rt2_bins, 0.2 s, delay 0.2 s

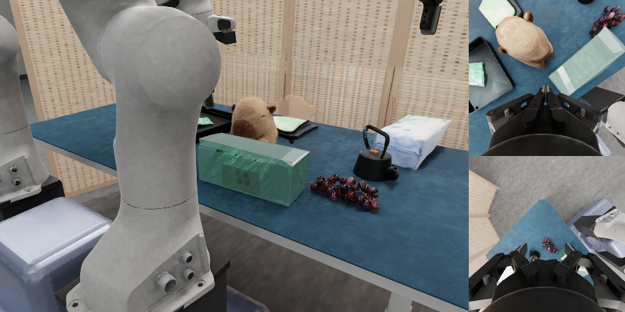R 305 -560 364, -1 1 -100, -73 69 1, 85. L 343 -72 183, 16 -6 -99, -61 -79 -5, 2. Camera -301 -589 392, 76 52 -40, 56 -83 0

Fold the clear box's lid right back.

0 128 128 128 128 128 128 0 113 110 123 124 125 154 255
